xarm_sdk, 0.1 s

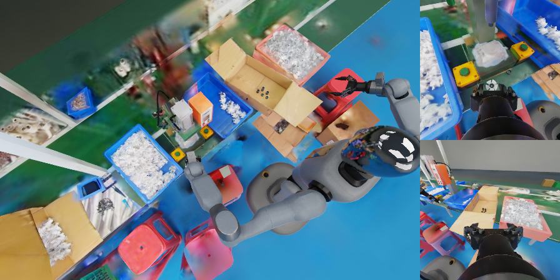R 300 -457 257, 76 30 -57, 37 -93 -1, 103. L 553 418 15, 39 -20 -90, -45 -89 0, 55. Camera 261 526 1373, 22 -19 -96, -65 -76 0
right.set_servo_cartesian([300.1, -456.9, 256.7, -179.3, -55.0, 20.9])
right.set_gripper_position(850)
left.set_servo_cartesian([552.6, 417.9, 14.7, 180.0, -26.1, -26.9])
left.set_gripper_position(454)

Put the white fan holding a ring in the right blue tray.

left.set_servo_cartesian([551.5, 417.9, 12.6, 179.9, -26.1, -26.9])
left.set_gripper_position(400)
